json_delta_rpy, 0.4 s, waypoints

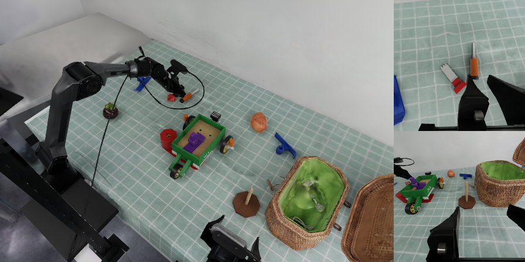R 168 -283 123, 91 9 -40, 6 -100 -7, 99. L 534 226 61, 50 -7 -86, -16 -99 -1, 37. Camera -67 -331 826, 49 38 -79, 61 -79 -1

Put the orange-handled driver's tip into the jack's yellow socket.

{"left": {"position": {"x": 22.4, "y": -7.4, "z": -40.3}, "rotation": {"roll": 0.1, "pitch": 0.5, "yaw": 0.1}, "grip": 0.36}}
